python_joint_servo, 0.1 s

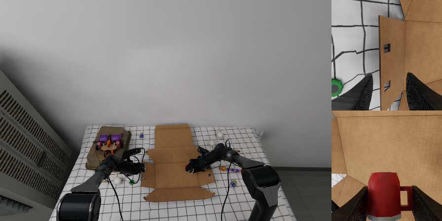R joints 12 109 -60 50 55 -28, 296 -92 68, -11 63 -77, 6 -77 -63, 45. L joints 1 88 -40 -47 43 28, 276 194 88, 19 -45 -87, 6 -88 47, 37. Camera -67 48 936, 69 1 -73, 1 -100 0
right.servo_j([0.218, 1.907, -1.041, 0.871, 0.955, -0.485])
right.gripper.move(0.045)
left.servo_j([0.013, 1.537, -0.704, -0.815, 0.751, 0.491])
left.gripper.move(0.037)

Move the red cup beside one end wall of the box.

right.servo_j([0.190, 1.886, -1.012, 0.893, 0.977, -0.372])
right.gripper.move(0.041)
left.gripper.move(0.036)
